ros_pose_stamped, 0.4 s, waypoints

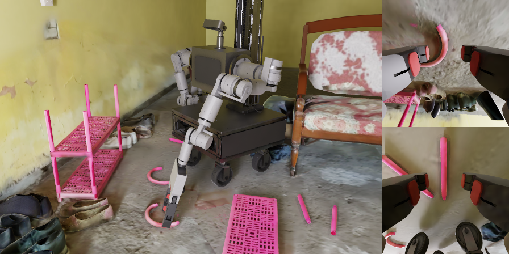R -225 -513 96, -1 1 -100, -94 34 2, 106. L 564 322 66, 24 -13 -96, 53 85 1, 106. Camera 1239 1547 1042, -52 -78 -34, -83 56 0
right_pose: {position: {x: -0.2254, y: -0.5131, z: 0.0961}, orientation: {x: 0.573, y: -0.820, z: -0.007, w: 0.003}}
right_gripper: {position: 0.1060}
left_pose: {position: {x: 0.5640, y: 0.3215, z: 0.0659}, orientation: {x: 0.274, y: 0.952, z: -0.032, w: 0.134}}
left_gripper: {position: 0.1060}

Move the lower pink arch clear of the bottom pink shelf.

right_pose: {position: {x: -0.2223, y: -0.5128, z: 0.0943}, orientation: {x: 0.573, y: -0.820, z: -0.006, w: -0.001}}
left_pose: {position: {x: 0.5588, y: 0.3321, z: 0.0653}, orientation: {x: 0.263, y: 0.956, z: -0.031, w: 0.127}}
left_gripper: {position: 0.1059}
